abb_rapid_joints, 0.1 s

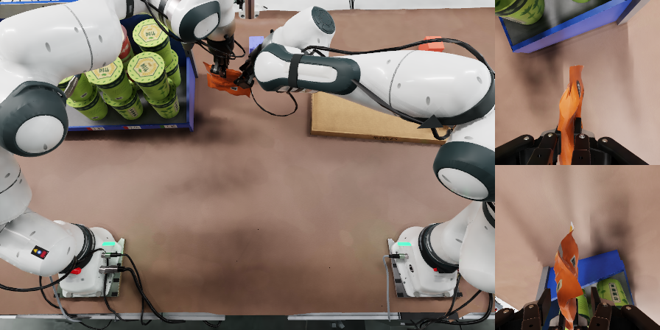R joints 60 22 -14 -106 45 155 121, 500 45 234, 19 54 -82, -94 33 -1, 51. L joints -26 27 -17 -90 9 114 -117, 523 97 221, -1 1 -100, 95 -32 -1, 15. Camera -91 13 1034, 35 1 -94, 0 -100 -1
T_ROB_R: MoveAbsJ [60.4,22.1,-14.2,-105.9,45.5,155.3,120.7], vmax, fine, tool0;
T_ROB_R: g_MoveTo 50.6;
T_ROB_L: MoveAbsJ [-26.2,26.6,-17.4,-90.0,8.5,114.5,-116.7], vmax, fine, tool0;
T_ROB_L: g_MoveTo 14.9;

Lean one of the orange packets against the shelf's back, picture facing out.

T_ROB_R: MoveAbsJ [58.4,14.0,-15.3,-112.5,45.6,150.8,114.6], vmax, fine, tool0;
T_ROB_R: g_MoveTo 50.3;
T_ROB_L: MoveAbsJ [-23.9,22.7,-17.5,-92.0,7.2,112.9,-113.9], vmax, fine, tool0;
T_ROB_L: g_MoveTo 0.0;
